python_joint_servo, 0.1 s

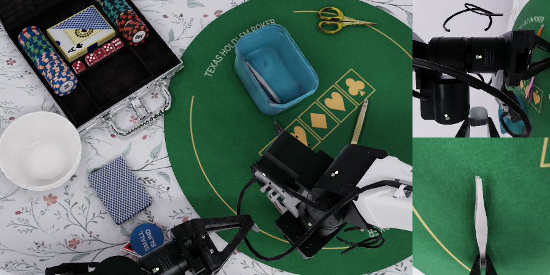R joints 51 99 54 -44 0 10, 176 -185 15, 0 0 -100, 65 -76 0, 5. L joints -78 119 44 75 -18 90, 155 -79 137, 50 -87 0, 0 0 -100, 17. Camera -16 6 879, 36 -5 -93, -1 -100 5
right.servo_j([0.884, 1.731, 0.935, -0.767, -0.008, 0.168])
right.gripper.move(0.005)
left.servo_j([-1.362, 2.081, 0.760, 1.317, -0.306, 1.567])
left.gripper.move(0.017)

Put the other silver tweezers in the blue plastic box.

right.servo_j([0.879, 1.714, 0.970, -0.823, -0.012, 0.148])
right.gripper.move(0.002)
left.gripper.move(0.015)
